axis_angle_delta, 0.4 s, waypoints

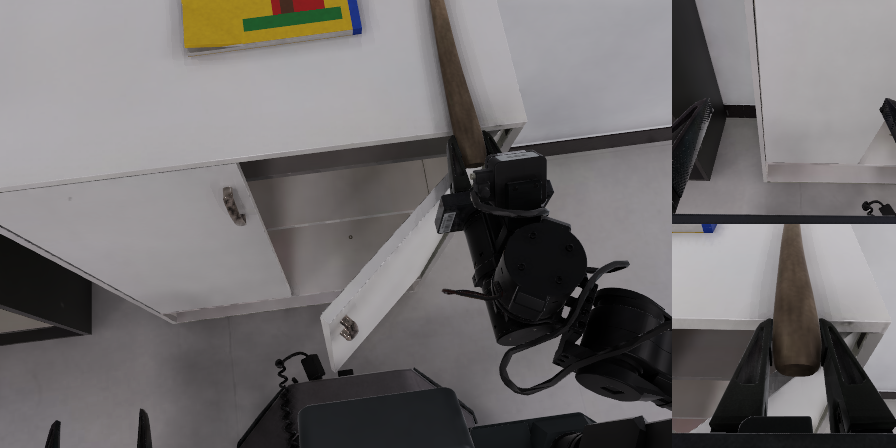R 337 -132 14, 99 3 -17, 3 -100 0, 28. L 128 334 -257, 99 0 -15, 1 -100 5, 106. Camera 105 30 544, 30 -4 -95, -13 -99 0

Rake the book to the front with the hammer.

right position: 0.2 0.7 3.2; rotation: 0.98 0.04 0.20 13.6; gripper: 0.0
